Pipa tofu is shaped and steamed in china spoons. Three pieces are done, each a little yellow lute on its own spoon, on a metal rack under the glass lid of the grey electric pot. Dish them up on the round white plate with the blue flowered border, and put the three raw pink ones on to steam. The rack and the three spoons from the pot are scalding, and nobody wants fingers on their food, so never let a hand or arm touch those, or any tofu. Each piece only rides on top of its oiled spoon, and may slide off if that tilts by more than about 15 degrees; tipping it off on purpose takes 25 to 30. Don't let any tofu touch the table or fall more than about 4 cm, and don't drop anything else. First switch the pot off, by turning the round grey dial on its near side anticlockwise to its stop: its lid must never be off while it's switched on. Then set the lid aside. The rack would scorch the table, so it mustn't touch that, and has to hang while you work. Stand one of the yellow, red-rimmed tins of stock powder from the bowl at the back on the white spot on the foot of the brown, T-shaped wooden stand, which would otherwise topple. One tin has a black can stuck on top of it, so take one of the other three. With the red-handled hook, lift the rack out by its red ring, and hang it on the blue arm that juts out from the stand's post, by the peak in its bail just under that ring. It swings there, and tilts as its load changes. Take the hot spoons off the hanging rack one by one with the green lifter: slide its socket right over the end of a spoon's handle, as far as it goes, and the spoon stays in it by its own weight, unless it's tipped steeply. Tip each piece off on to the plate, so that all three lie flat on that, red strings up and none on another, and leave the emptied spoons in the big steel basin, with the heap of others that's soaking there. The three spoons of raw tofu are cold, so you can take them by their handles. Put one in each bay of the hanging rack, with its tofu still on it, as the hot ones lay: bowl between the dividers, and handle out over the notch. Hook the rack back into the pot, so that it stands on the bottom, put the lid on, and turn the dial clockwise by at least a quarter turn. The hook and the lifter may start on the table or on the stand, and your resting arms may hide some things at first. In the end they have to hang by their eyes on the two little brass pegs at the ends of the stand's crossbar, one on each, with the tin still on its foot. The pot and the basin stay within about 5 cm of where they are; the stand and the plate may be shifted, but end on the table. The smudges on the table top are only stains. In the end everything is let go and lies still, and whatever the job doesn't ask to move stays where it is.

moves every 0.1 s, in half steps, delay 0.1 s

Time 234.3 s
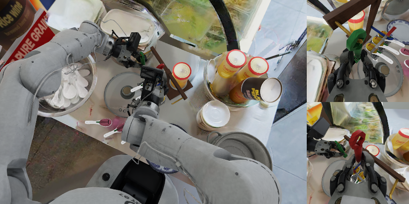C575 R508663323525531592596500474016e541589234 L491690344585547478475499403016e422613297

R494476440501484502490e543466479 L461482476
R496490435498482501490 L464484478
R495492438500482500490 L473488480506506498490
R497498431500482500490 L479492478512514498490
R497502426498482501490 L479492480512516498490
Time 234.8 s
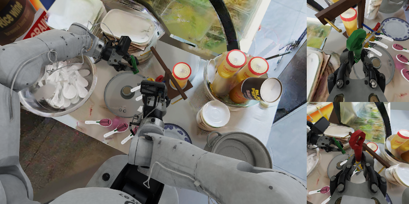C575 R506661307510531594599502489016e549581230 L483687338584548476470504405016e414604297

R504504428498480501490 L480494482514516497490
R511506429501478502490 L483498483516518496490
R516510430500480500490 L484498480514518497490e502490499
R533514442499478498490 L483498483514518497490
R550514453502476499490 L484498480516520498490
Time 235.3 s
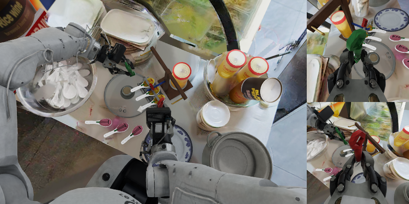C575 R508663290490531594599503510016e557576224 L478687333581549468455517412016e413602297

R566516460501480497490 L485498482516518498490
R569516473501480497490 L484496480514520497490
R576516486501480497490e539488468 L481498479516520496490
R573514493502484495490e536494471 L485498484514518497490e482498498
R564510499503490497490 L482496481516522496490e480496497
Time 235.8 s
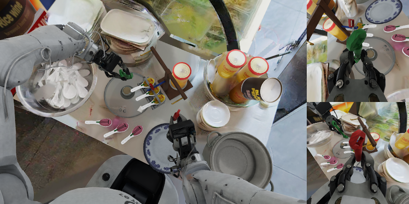C575 R524667283471530591596502529016e565572218 L474687328575553461440529426016e412600297

R554508501502488499490 L481496477521524492490
R535504502501494497490 L478498472521528494490
R518500502 L477496473521528494490
L477496474521528494490
L475498473520528497490
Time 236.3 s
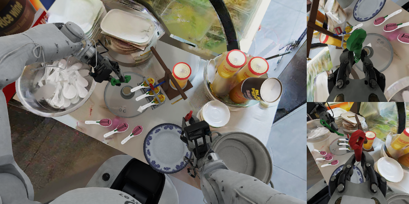C575 R530669283467530590594500534016e567572216 L468687321567558454426546450016e408597296

L477498473522528496490
L477498473521528494490e473480491
L477498473521528494490e473482491
L481498473521526494490
L480500471521528494490
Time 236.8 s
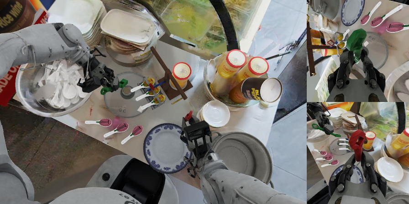C575 R530669283467530590594500534016e567572215 L462688315558565450419555478016e404592294

L478502472521528494490
L479502474522528496490
L479502474522528496490
L490498485511516496490
L494502485511516496490
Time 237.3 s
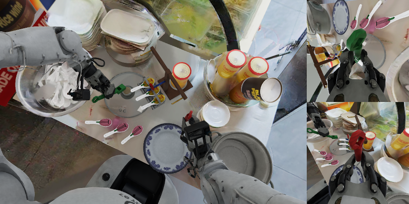C575 R530668283467530590594500534016e567572215 L457690308547572450420560510016e401586292

L495506482516522496490
L498502484509516496490
L502504489509514496490
L505508490512514498490
L506506489510516498490
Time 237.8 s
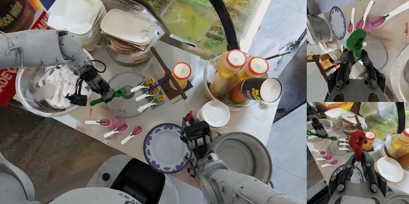C575 R530668283467530590594500534016e567572215 L457692305542577452425560529016e401584292

L505502492507512497490
L506504493507510497490e497500499
L508506493509512496490
L509502495506508498490
L502500495
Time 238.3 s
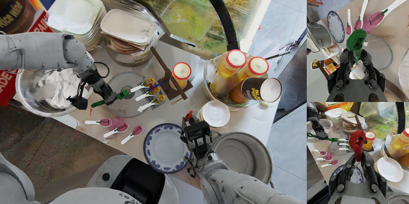C575 R530668283467530590594500534016e567572215 L458693303539579453430559540016e402583292

hold
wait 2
L507500506
L513504512497500499490
L518506514
L518506512
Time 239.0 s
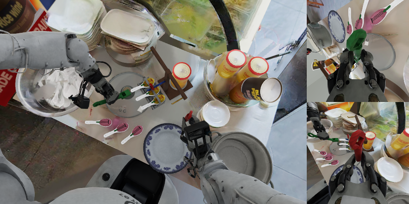C575 R530668283467530590594500534016e567572215 L460693305539579452430559540016e404584293

L520504512
L520504514
L522506513499500503490
L522506513
L520506514
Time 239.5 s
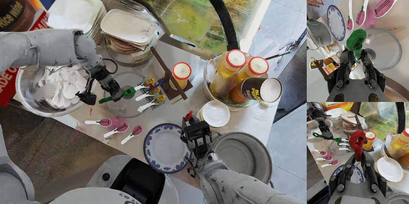C575 R530668283467530590594500534016e567572215 L465694308539579452430559540016e409587294

L520506514
L514504508
L506500504503500501490
L501496502506500500490
L498494501507500497490
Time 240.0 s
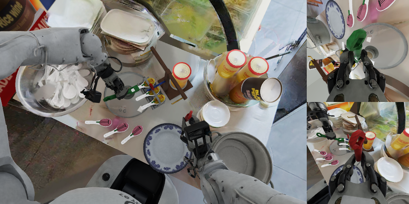C575 R530668283467530590594500534016e567572215 L469695310538580454430558542016e412588295

L496492500505500496490
L496492500505500496490
L498492501507500497490
L497492499507500497490
L488488492
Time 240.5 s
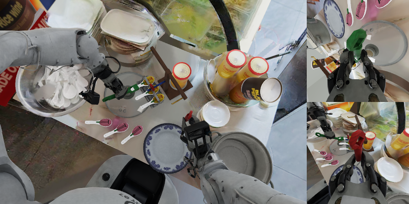C575 R530668283467530590594500534016e567572215 L468693310541581458432557546016e408584293

L478486487
L469486482
L464488478
L452490469
L443492464
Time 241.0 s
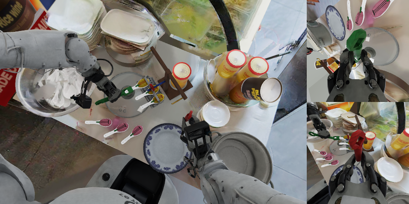C575 R530668283467530590594500534016e567572215 L461691306540582459432557546016e401581290

L442492460e429494467
L442492460e428498463
L467494476
L484486465
L485476446498502501490
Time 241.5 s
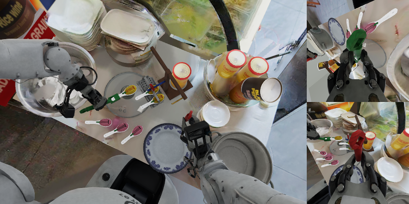C575 R530668283467530590594500534016e567572215 L448689296540582459432557546016e387578283

L490480452
L505484453498502501490
L514486441496502501490
L513486446
L521496449496504501490
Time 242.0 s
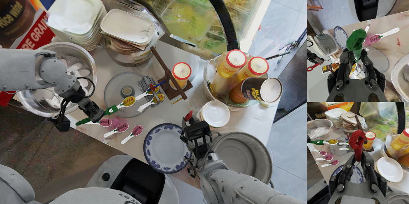C575 R530668283467530590594500534016e567572215 L449685283539581456432557546016e382576279

L529504442497504503490
L525506448496504501490
L530512450496504501490
L538520449495504504490
L531516454494506502490
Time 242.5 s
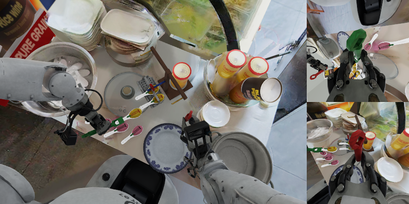C575 R530668283467530590594500534016e567572215 L457687270536581453432557546016e387576281

L533522457496504501490
L543528456497502503490
L535524458494504502490
L536526460494506502490
L543530462497504503490
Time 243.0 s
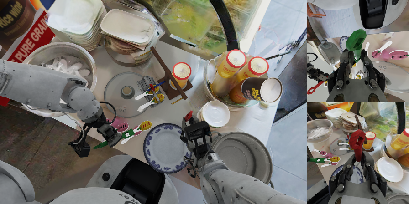C575 R530668283467530590594500534016e567572215 L466692262533580450432557546016e397578288

L536526465
L529522470496502501490
L527520475
L524518480496502501490
L517514483
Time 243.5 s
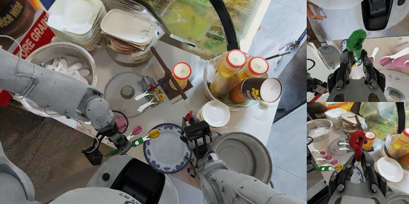C575 R530668283467530590594500534016e567572215 L475698254531579447433557546016e408583293

L513510489
L511508489
L510508492499500503490
L510508492
L510508492
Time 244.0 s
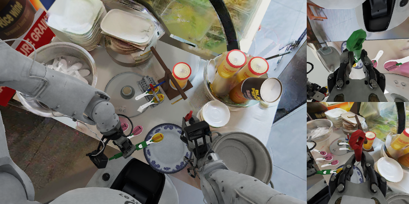C575 R530668283467530590594500534016e567572215 L478700251530579447432557546016e413586295

L510508492
L508506493
L503504497
hold
hold
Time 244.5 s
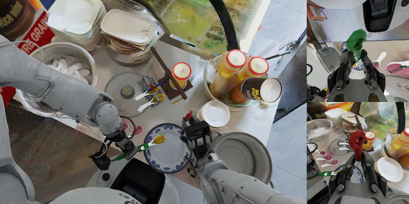C575 R530668283467530590594500534016e567572215 L479701250530579447432557546016e416587295

hold
L500494500496502506490
L499488503494504511490
L502484506494504513490
L501484508494502513490
L502484506494502511490
L502484506494502511490
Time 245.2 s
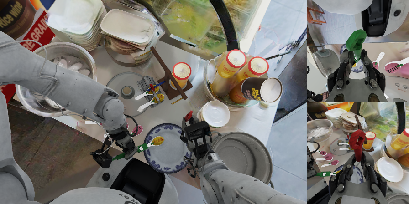C575 R530668283467530590594500534016e567572215 L479698250520578440427552544016e419585295

L502484506494502511490
L505486507495500510490
L505486507495500510490
L506486504495502510490
L507486506495500510490
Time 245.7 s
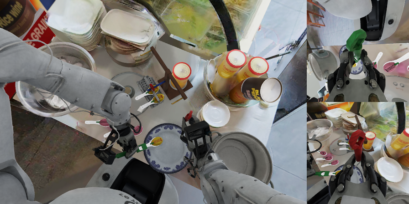C575 R530668283467530590594500534016e567572215 L479694251511576436422547542016e423584295

L506486504495500510490
L503488503497500510490
L501490502498500507490
L492494497
L484498493
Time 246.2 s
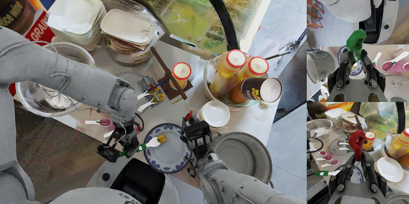C575 R530668283467530590594500534016e567572215 L479692251506575434419542540016e426583295

L477498490
L477498490
L477496490
L477496490
L484496493
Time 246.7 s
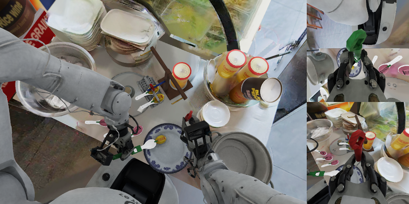C575 R530668283467530590594500534016e567572215 L473692248506575434419542540016e421581294

L481488490500500496490
L474480489503500492490
L481484490
L496492495
hold
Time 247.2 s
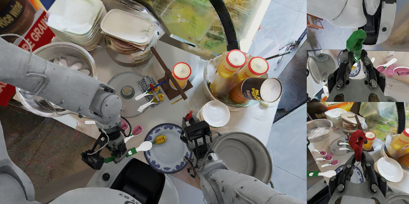C575 R530668283467530590594500534016e567572215 L469689246508575435420544541016e414578292

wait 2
L489486515500492500490
L477474528500484500490
L466468541500478500490
L460466547500474500490
L467470543500476500490
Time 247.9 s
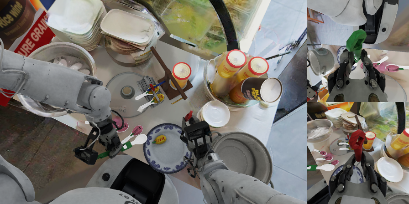C575 R530668283467530590594500534016e567572215 L464684252516575436416544531016e405575289

L465472543500476500490
L460472547502474499490
L461474549502474499490
L461474549500474500490
L457474555502472499490
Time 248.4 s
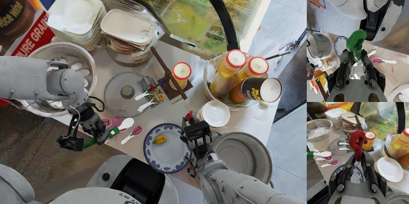C575 R530668283467530590594500534016e567572215 L454677263529575441411544512016e386572279

L458476553502474499490e442500449
L460474552502474499490
L459474554502472499490
L459474554502472499490
L456476553501474502490
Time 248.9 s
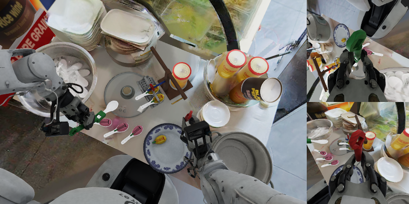C575 R530668283467530590594500534016e567572215 L443670277544575451411544488016e374570267

L454476554501474502490
L456478553502474499490
L453484555502474499490e509474484
L449490556501474502490e510478492
L446496555501474504490
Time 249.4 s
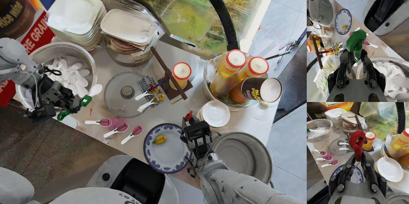C575 R530668283467530590594500534016e567572215 L433665289554575461416545470016e374565262

L450506554501478502490
L451514555500482500490
L453520557500484500490
L471516535500490500490e502512516
L478526532500492500490e502522523
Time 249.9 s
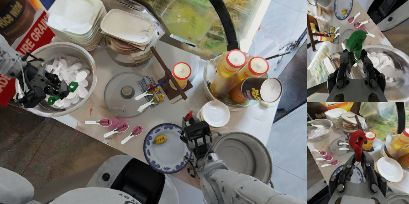C575 R530668283467530590594500534016e567572215 L421668304559575472422545456016e372569264

L472542539498494501490
L468550545498492501490
L479534529500494500490
L481534529500494500490
L476544537500494500490
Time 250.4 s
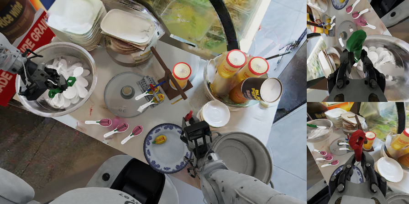C575 R530668283467530590594500534016e567572215 L416676312560576475424545452016e371577268

L474542533498494501490
L484540519500496500490e499536513
L488542509502496499490e500528511
L492542495
L496536489503500501490
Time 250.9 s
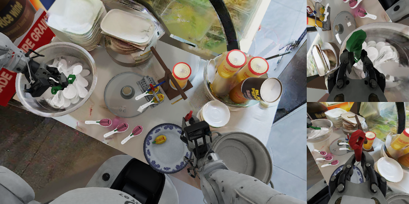C575 R530668283467530590594500534016e567572215 L412687317561576478426545450016e369588271

L500532489
L499532485502500499490
L499516475
L498502462
L498492462
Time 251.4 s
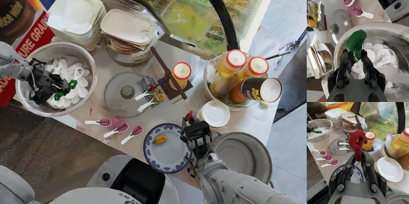C575 R530668283467530590594500534016e567572215 L411693312562576479426546451016e368588270

L496492461
L496482461502500499490
L496472463
L494464468503500501490
L496460474505500502490e529436493
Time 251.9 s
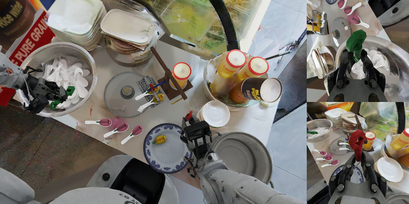C575 R530668283467530590594500534016e567572215 L411687304562576481427548452016e372577269

L497474486e520460497
L497494493
hold
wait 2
L513494495502508499490
L529488491506514498490
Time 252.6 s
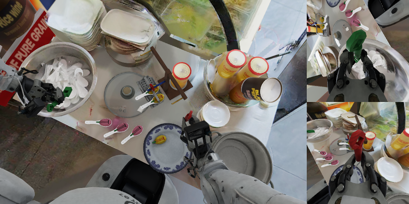C575 R530668283467530590594500534016e567572215 L411684301561577482426548453016e375570268

L551480487512522498490
L564478482515528499490
L571482479512532498490
L571490479512532498490
L548496486508520499490e523488515
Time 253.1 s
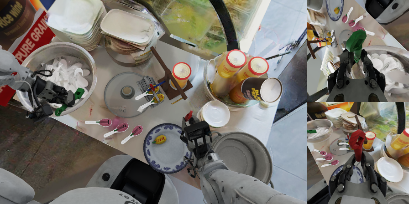C575 R530668283467530590594500534016e567572215 L426680297557579476418553479016e378566268

L547504484506520500490e527492520
L557512480507526502490
L547508482504520500490
L545514483506520500490
L555522481507526502490
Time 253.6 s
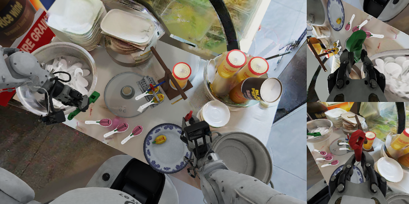C575 R530668283467530590594500534016e567572215 L438682294552581471416553498016e383567273

L549516481504522499490
L549518481504522499490
L557526480506526500490e545512538
L547520482504520500490e543506533
L545522478504522500490
